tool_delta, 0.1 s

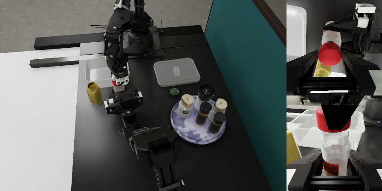R -103 759 584, -33 11 94, 94 0 33, 39. L -99 682 578, -1 100 0, 34 0 -94, 42. Camera 815, 0 81 59, 100 0 0

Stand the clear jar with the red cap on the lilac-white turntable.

R498501500500499500461 L501503503500500500458
